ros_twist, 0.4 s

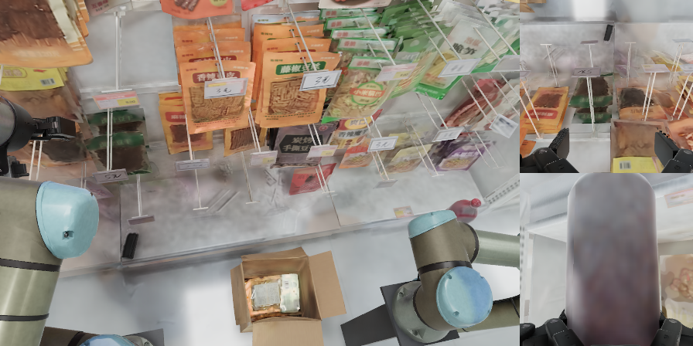R 317 -788 299, 85 -49 -18, 50 86 0, 75. L 380 427 987, 47 0 -88, 2 100 1, 88. Camera -59 163 1561, 47 -17 -87, -19 -98 9

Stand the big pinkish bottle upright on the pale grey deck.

right_twist: {linear: {x: 0.123, y: -0.040, z: -0.004}, angular: {x: 0.00, y: 0.00, z: 0.00}}
right_gripper: {position: 0.036}
left_twist: {linear: {x: 0.000, y: 0.000, z: 0.000}, angular: {x: 0.00, y: 0.00, z: 0.00}}
left_gripper: {position: 0.088}
